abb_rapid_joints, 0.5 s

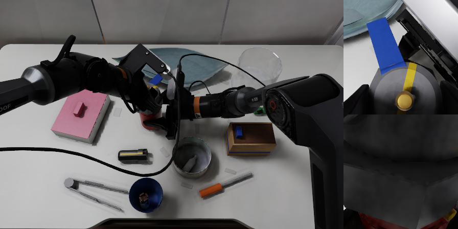R joints 20 136 -69 -75 -57 26, 363 35 57, 10 92 -37, 99 -11 1, 62. L joints -33 105 -68 -14 27 22, 363 35 155, 37 -38 -85, -70 -71 1, 56. Camera 0 -28 706, 48 0 -88, 1 -100 0
T_ROB_R: MoveAbsJ [20.2,135.7,-68.6,-75.0,-56.7,26.1], vmax, fine, tool0;
T_ROB_R: g_MoveTo 61.8;
T_ROB_L: MoveAbsJ [-32.9,105.2,-68.1,-14.4,26.9,22.5], vmax, fine, tool0;
T_ROB_L: g_MoveTo 56.0;

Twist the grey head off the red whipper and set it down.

T_ROB_R: MoveAbsJ [19.8,135.8,-68.6,-75.0,-56.2,26.7], vmax, fine, tool0;
T_ROB_R: g_MoveTo 51.4;
T_ROB_L: MoveAbsJ [-33.0,102.3,-70.2,-13.4,30.0,22.3], vmax, fine, tool0;
T_ROB_L: g_MoveTo 45.9;
